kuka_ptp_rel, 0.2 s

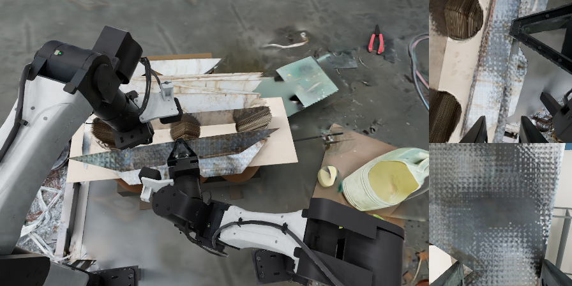R joints 64 93 34 32 57 -66, 285 12 132, 96 7 -25, 25 0 97, 55. L joints -24 100 101 -84 10 50, 296 82 215, 5 -22 -97, -97 -26 1, 24. Camera 50 -9 724, 38 -10 -92, -12 -99 6

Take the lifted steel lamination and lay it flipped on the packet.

R: PTP_REL {A1 0.57, A2 0.57, A3 -1.31, A4 5.45, A5 1.51, A6 -3.10}
R: GRIP(48.5)
L: PTP_REL {A1 -1.34, A2 1.12, A3 1.69, A4 -1.14, A5 0.15, A6 1.46}
L: GRIP(23.8)
